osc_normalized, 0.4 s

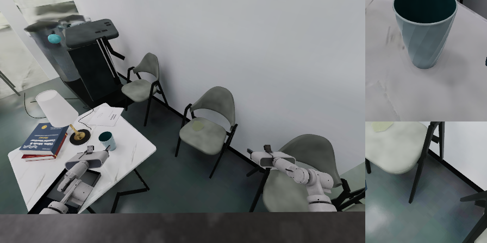R 524 -425 154, 74 1 -67, 0 -100 -1, 94. L 548 468 153, 84 9 -54, 11 -99 0, 93. Base. Camera 59 -3 918, 67 0 -74, -1 -100 0

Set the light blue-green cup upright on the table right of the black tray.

done
